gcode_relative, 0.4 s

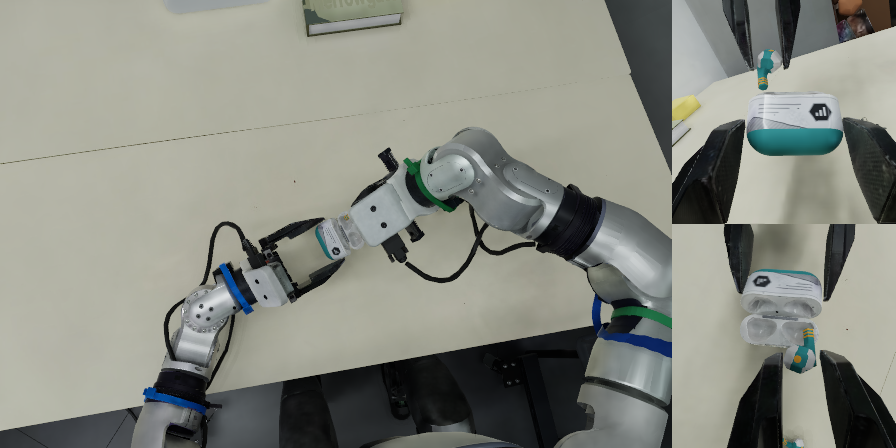R 317 -15 146, 5 54 -84, 88 38 30, 18. L 296 37 114, 30 -95 -1, -89 -28 -37, 53. Camera 157 56 747, 25 -6 -97, -20 -98 0

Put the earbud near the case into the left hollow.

T1 G91 G1 X-0.9 Y5.8 Z-5.3 A0.0 B0.4 C-0.1 S12.1
T2 G91 G1 X0.0 Y0.0 Z0.0 A0.0 B0.0 C0.0 S12.9
